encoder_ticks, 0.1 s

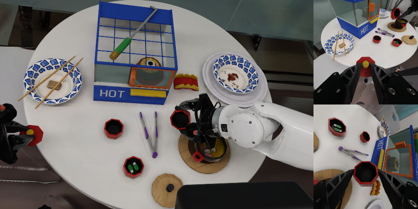R joints -37 -20 11 -123 -4 23 29, 398 -123 118, 48 49 -72, 74 22 64, 55. L joints 39 4 -10 -110 -57 13 -28, 367 277 125, 41 -56 -72, -81 -59 -1, 16. Camera 5 141 856, 50 -23 -83, -13 -97 19
1632,1820,2174,644,1998,2306,2379,55,2492,2097,1932,797,1396,2192,1728,16

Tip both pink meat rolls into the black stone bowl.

1631,1763,2189,674,2061,2327,2388,15,2492,2097,1932,797,1396,2192,1728,0
